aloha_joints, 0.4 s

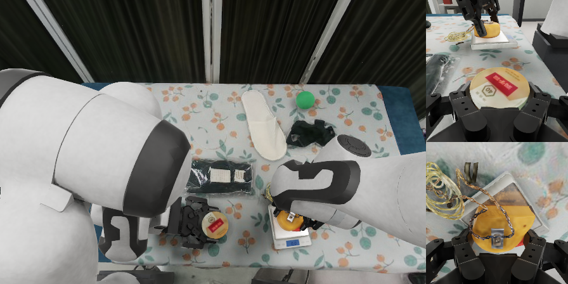R joints 17 -1 -8 -169 23 149 -31, 238 -192 42, -31 16 -94, -45 -89 0, 65. L joints -31 30 18 -163 -107 102 144, 210 14 18, -1 -92 -39, -100 1 0, 71. Camera 96 25 864, 40 2 -92, 7 -100 2
[-0.533, 0.519, 0.308, -2.844, -1.861, 1.774, 2.512, 0.84, 0.290, -0.021, -0.137, -2.950, 0.396, 2.607, -0.540, 0.76]

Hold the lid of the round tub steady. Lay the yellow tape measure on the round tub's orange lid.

[-0.530, 0.529, 0.305, -2.842, -1.872, 1.769, 2.518, 0.37, 0.299, -0.236, -0.092, -2.959, 0.330, 2.434, -0.333, 0.29]
